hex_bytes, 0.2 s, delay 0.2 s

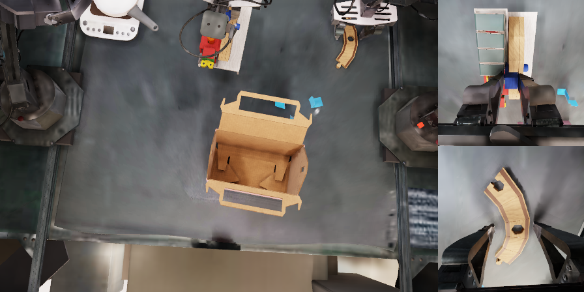R 355 913 485, -1 100 2, 100 2 -4, 55. L 25 771 454, 2 100 1, 98 -2 -20, 18. Camera 928, 1 98 20, 100 -1 0

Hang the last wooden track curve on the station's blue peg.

8048017FD81180B802D0A800800800800800800FFF
